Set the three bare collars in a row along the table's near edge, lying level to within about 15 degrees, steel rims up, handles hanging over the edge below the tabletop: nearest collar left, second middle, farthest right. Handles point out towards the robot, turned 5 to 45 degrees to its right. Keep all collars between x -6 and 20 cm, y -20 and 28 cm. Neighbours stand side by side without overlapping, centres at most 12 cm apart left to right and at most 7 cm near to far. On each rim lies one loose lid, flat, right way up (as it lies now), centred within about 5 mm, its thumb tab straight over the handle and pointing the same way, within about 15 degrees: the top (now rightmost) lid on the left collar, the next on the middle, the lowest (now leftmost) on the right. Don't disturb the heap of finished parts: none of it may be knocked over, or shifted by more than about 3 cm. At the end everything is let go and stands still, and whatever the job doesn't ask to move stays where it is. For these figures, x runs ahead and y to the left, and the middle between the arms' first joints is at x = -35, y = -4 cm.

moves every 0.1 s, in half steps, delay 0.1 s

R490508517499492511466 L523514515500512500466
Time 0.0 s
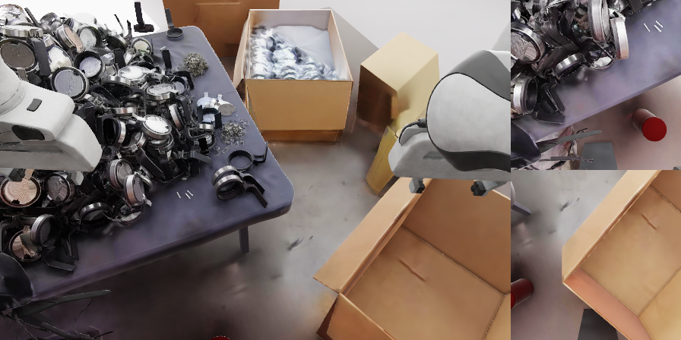C550 R570601323500600496600500496079e566512211 L417599327498600499600502495079e414513212

R478516535497484521466 L545526529500524500466
R474520542497482526484 L553534537500530500484
R469530556494480531505 L566546545496534499505
R468536565492478533500 L572554553496538499500
R471536564492478531500 L566550553493534498500
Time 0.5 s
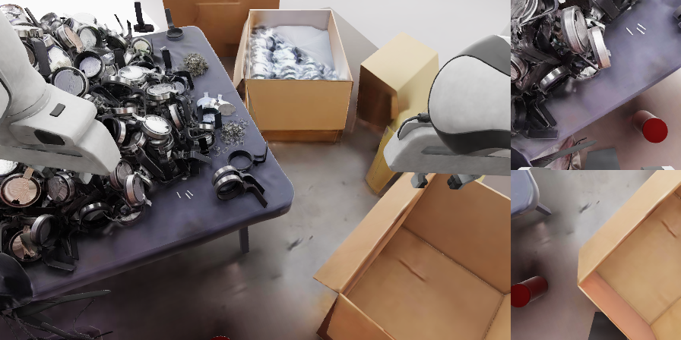C550 R567602327489599497599511504045e569511215 L424602330498600502598503481045e413511217

R470538566492478533500 L569550556493536498500
R469538568492476533500 L571552558493538498500
R473534561494478531500 L566546553495534497500
R472536565494478531500 L570550554495536497500
R470536566492476533500 L573552557495538497500
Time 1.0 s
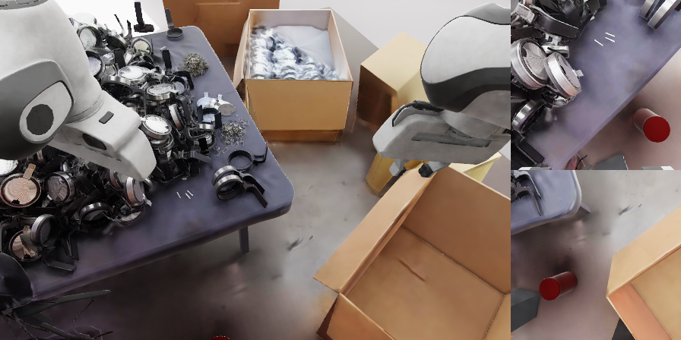C550 R561606336471595492594530518045e572507231 L436609339497600502591503459045e414507232

R472534559494478531500 L568546552495534497500
R471534562492478531500 L570550554495534497500
R469534562490476534500 L575552557495536497500
R472530557492478531500 L567548550495534497500
R471532562492476531500 L572552553495536497500
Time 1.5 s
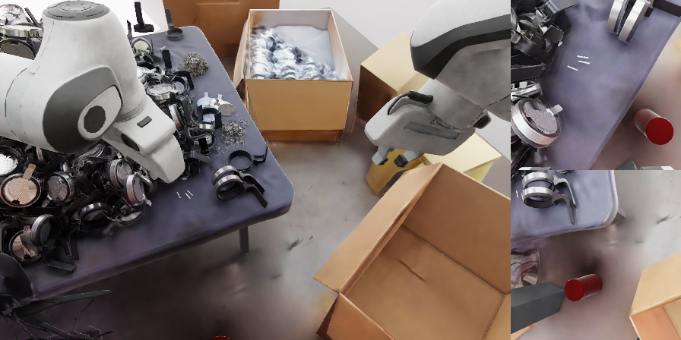C550 R556611345456588485583547529045e571507248 L447615347498600502580503440045e417506247

R470534564492476533500 L573554555495538497500
R472532557494478531500 L568550552495534497500
R471534562494476531500 L570552554495534497500
R470536564492476533500 L573554557496538499500
R472532559494478531500 L568550552498534499500
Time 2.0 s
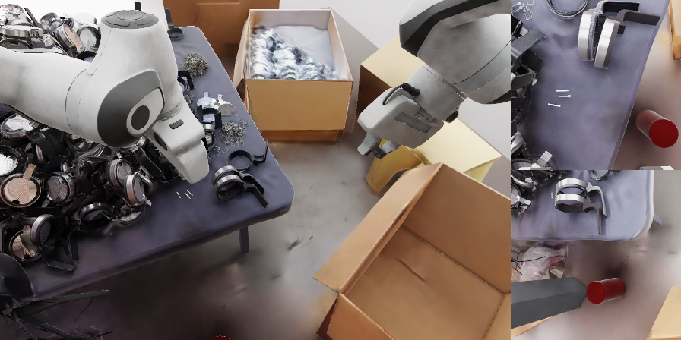C550 R550614354444579476569561539045e569510265 L459622354499600501565502424045e422508261

R473536563494478533500 L570552554498536499500
R474536565495476535500 L571556556498538499500
R479532560494478533500 L563550551498536501500
R475534562495478535500 L544540540498524501500
R475534562495478535500 L524528529501514502500
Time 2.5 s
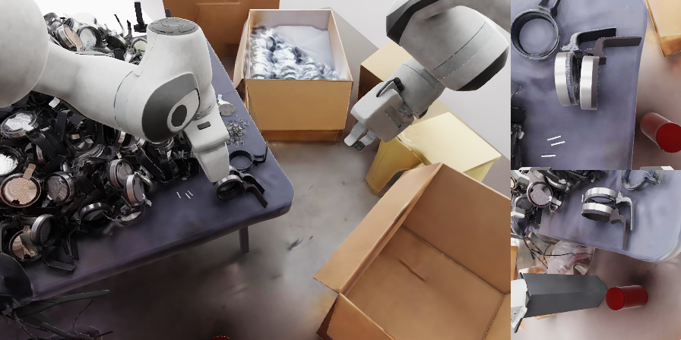C550 R545618363435568465551573546045e566517281 L471629362500600500547500412045e427512273

R474532559495480535500 L509518518501508502500
R483526546495486526500 L503512512501506502500
R486524541496488522500 L502510508501506502500
R487518537497488521500 L502510508
R486512533497490521500 L502510508
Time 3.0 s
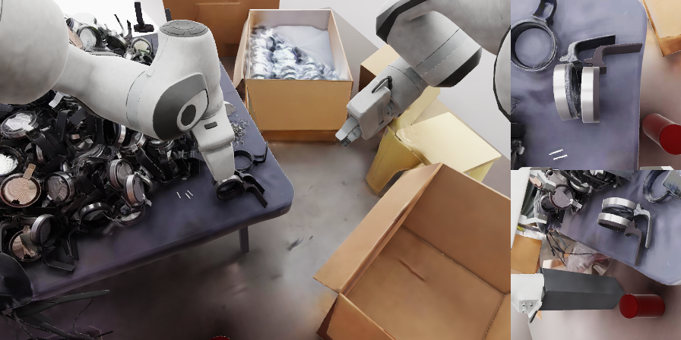C550 R541623370430557457535580549045e566526294 L473631364500600500544500410045e428514277

R487512530497490519500 L502510506
R489514530497492519500 L502508506
R489514528497492519500 L501504504
R491516527496492518500
R492514525498494517500
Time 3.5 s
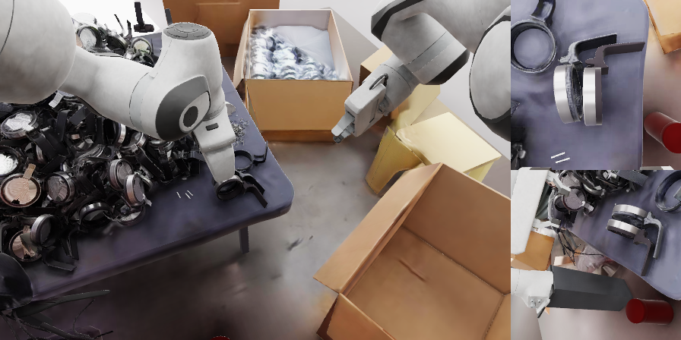C550 R539624374429552452526583550045e567531300 L473632365500600499543500410045e429515278

R493512520497496513500
R496510516499498511500 L499498498
R497506511499500511500 L499498496
R498504509499500511500 L499498496
R498504507498500509500 L499498496
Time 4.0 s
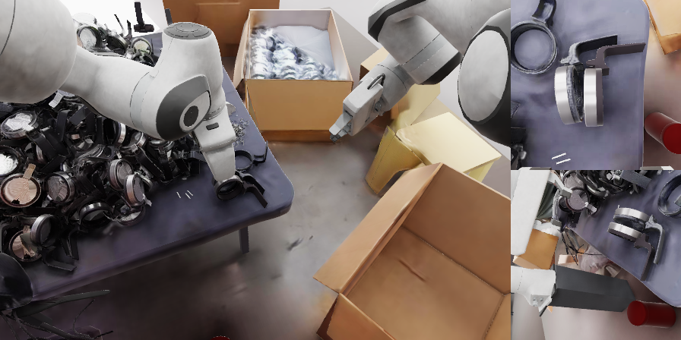C550 R538625375429550451523583550045e567534303 L473632365500600500543500410045e429515278

R500504506498500509500 L499498496
R500506506498500507500 L499498496
R500506506 L497498497
R499504504 L497498497
L499498496
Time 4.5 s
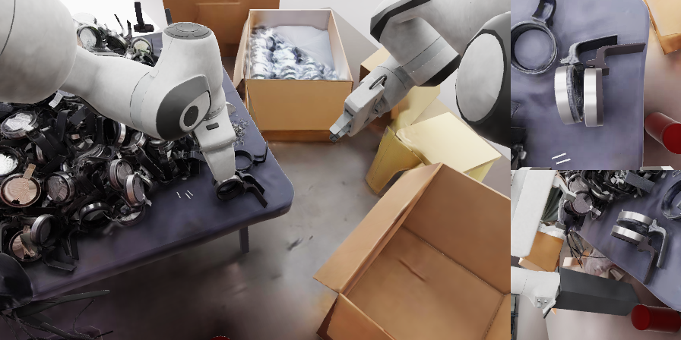C550 R538625376427546450520585550045e568535304 L473632365500600500543500410045e429515278

L499498496
L499498496
L497498497
L499498496
L499498496
L499498496
L499498498
L499496498
L498496499
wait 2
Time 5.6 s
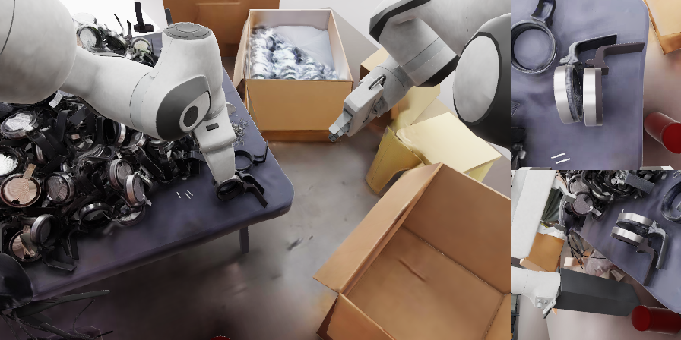C550 R538625377427546450519585550045e568536305 L473632365500600500543500410045e429515278

hold
hold
hold
hold
L511512501501484504475
L521520503502468506475
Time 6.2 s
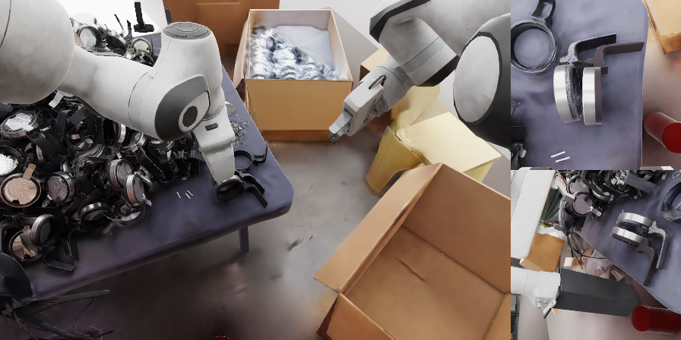C550 R538625377427546450519585550045e568536304 L473632365500600500543500410037e429514278

L532530502503454510491
L542540503503448510509
L545548507503446512500
L545552513501446512500
L545554521501446512500
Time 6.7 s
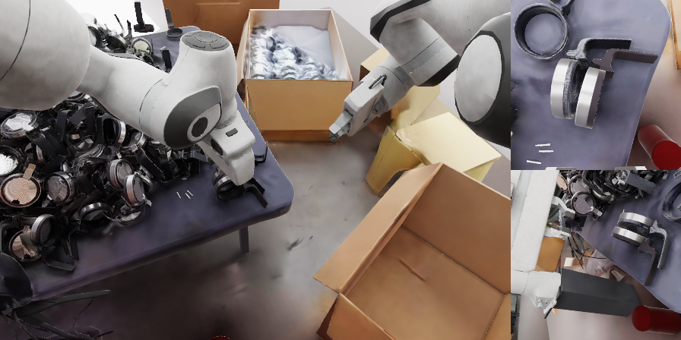C550 R538625376427546450519585550045e568535304 L477634362494600501566505425020e431515278

L546554525501446512500
L546554525501446512500
L545552523501446512500
L545552521500446515500
L543550522500444515500
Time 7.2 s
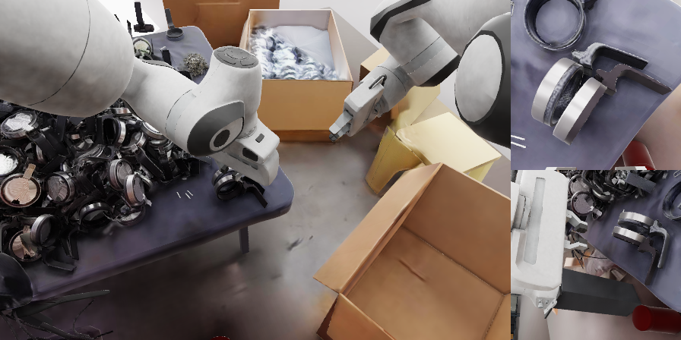C550 R538625376427546450520585549045e568535304 L484641362489599500587509452020e437519283

L543550522500444515500
L543550522502446516500
L545552521502446516500
L545552521502446516500
L546552519502444514500
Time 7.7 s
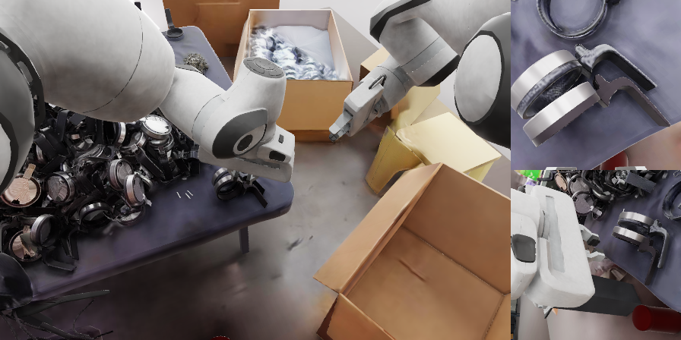C550 R538625376427546450520585549045e568535304 L490647362483598496597516484020e444524287

L546552519500444515500
L548552516500444515500
L550552516499444513500
L549552514499446511500
L547548512498450509500
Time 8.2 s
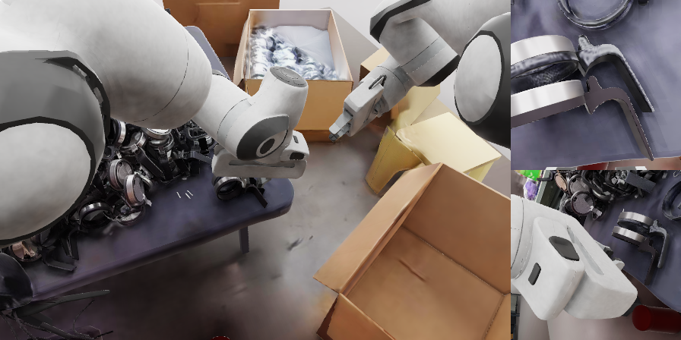C550 R538625376427546450520585549045e568535304 L496653363477597492596524517020e450531291

L542544511498458509500
L532534512498470507500
L530532511497474505500
L529530509497474505500
L529530507497472505500
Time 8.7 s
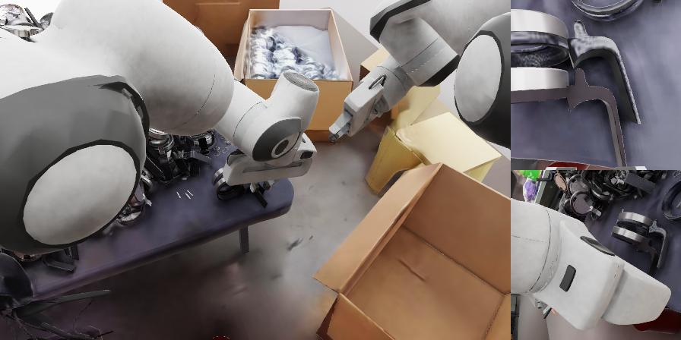C550 R538625376427546450520585550045e568535304 L500657363476596488589527536020e455536293

L531530506497472505500
L532532504497474505500
L528528505499480504500
L524526504499486502500
L520522505497490503500
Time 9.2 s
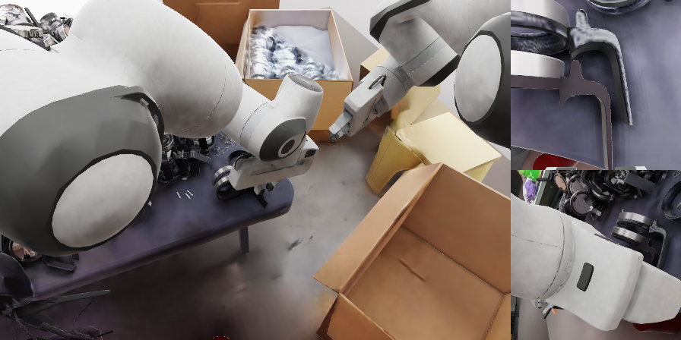C550 R538625376427546450520585550045e568535304 L502659364475596486584528546020e457538294

L518520504496492501500
L516518504496492501500
L518518504496492501500
L516518504
L512514505
